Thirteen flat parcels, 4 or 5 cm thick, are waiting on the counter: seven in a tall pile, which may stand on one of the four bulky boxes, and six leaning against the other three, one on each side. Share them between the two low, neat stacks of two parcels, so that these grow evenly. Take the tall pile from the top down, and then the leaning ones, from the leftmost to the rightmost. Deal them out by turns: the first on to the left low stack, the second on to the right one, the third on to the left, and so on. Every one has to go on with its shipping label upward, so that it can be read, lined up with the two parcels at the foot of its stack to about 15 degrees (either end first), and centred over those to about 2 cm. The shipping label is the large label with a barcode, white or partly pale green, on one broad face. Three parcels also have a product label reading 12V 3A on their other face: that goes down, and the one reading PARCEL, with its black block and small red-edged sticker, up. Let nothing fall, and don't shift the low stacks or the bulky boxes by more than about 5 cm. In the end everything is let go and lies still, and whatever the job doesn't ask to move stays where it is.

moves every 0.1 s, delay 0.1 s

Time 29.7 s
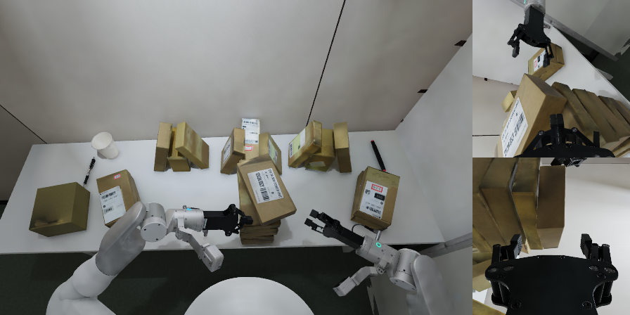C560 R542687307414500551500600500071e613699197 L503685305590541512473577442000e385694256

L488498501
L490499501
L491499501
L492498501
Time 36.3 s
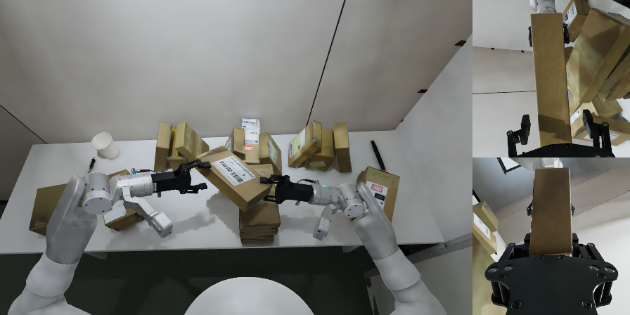C560 R507669323403477506476590465043e608703252 L475663330589535531476591465070e376677252

L510504503
L509503502
L506502501
L505502501
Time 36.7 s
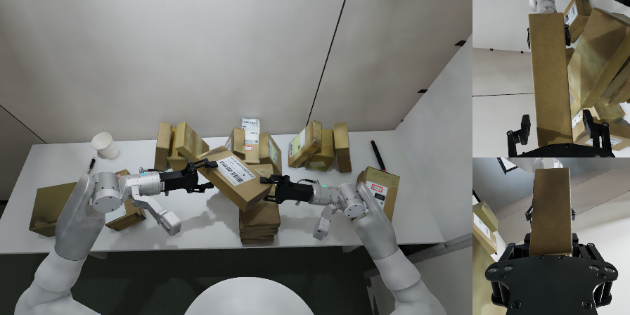C560 R507669323403477506476590465043e608703252 L479664331589535530476591465070e378679255

L506502503
L507503503
L506502502
L503501501499499500460
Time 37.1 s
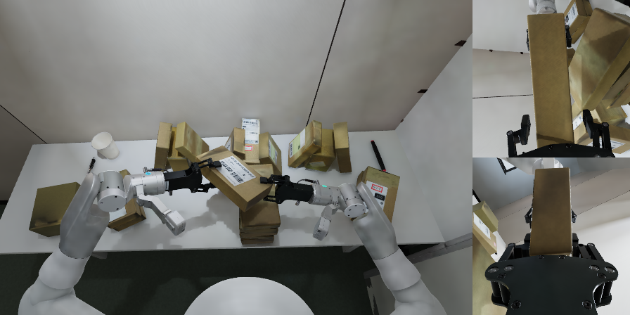C560 R507669323403477506476590465043e608703252 L482665331589535530476591465070e379680256

L501501501500499500460
L501500500500500500460
L500501500500500501460
L500501500500500501460
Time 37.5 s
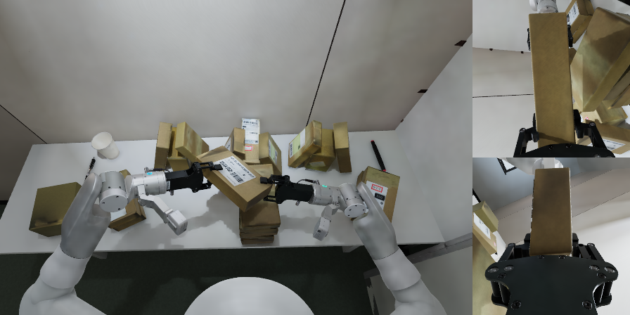C560 R507669323403477506476591465043e608703252 L482665331589535531476591465043e379680257

L500501501500500500460
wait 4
R499500500500501500529
R499500500500500500529
R500500499500500500526
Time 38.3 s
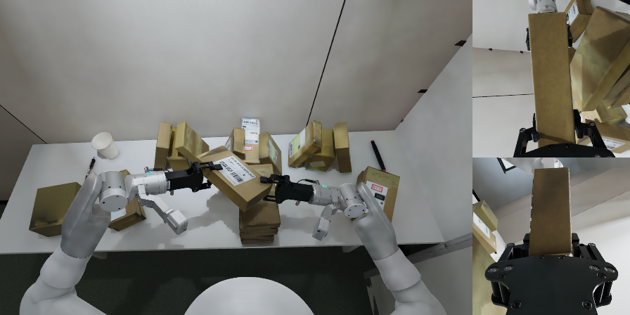C560 R507668323403476506476590465063e608704252 L482666332588535531476590465043e379680257

R500502499500500499508
R499502499
R499502500
hold
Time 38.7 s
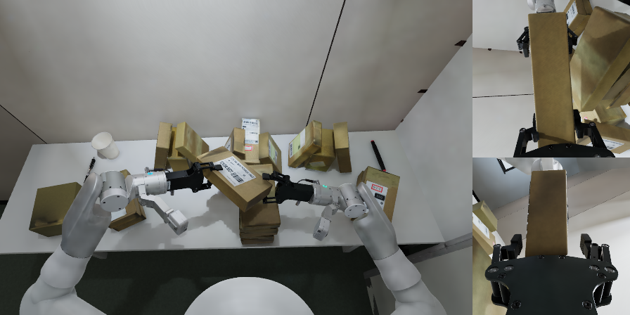C560 R507669323403477506476591465070e608703251 L482666332588535531476590465043e379680257

R508503499
R516505499
R527507500
R533508500
R526507501
